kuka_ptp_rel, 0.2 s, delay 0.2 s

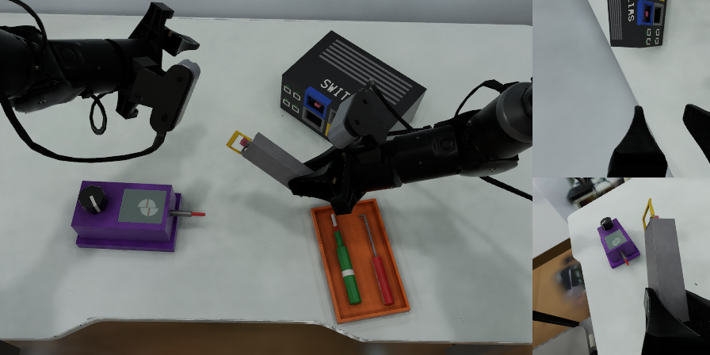R joints 13 128 -50 -81 -55 42, 308 -54 140, 11 85 -52, 87 -33 -36, 24. L joints -15 115 -56 51 -26 60, 444 103 210, 61 -51 -61, -45 41 -79, 45. Camera 1 0 707, 48 -1 -88, 0 -100 1

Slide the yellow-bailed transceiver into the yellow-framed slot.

R: PTP_REL {A1 0.00, A2 0.06, A3 -0.06, A4 -0.01, A5 0.00, A6 -0.04}
R: GRIP(0.0)
L: PTP_REL {A1 0.75, A2 0.62, A3 1.84, A4 5.93, A5 -6.28, A6 0.74}
L: GRIP(45.6)
